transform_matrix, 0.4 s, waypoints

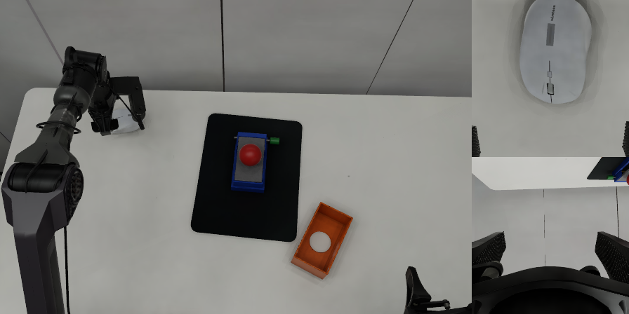R 113 -307 281, 88 -1 -47, 3 100 3, 100. L 522 319 98, 20 14 -97, -95 -22 -23, 88. Camera -11 13 952, 44 0 -90, 1 -100 0
right matrix: -0.471 0.032 0.881 0.113 0.040 0.999 -0.015 -0.307 -0.881 0.028 -0.472 0.281; gripper: 0.100
left matrix: 0.247 -0.947 0.204 0.522 -0.965 -0.222 0.139 0.319 -0.086 -0.231 -0.969 0.098; gripper: 0.088

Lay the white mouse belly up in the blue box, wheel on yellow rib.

left matrix: 0.167 -0.967 0.194 0.541 -0.981 -0.144 0.126 0.331 -0.094 -0.212 -0.973 0.021
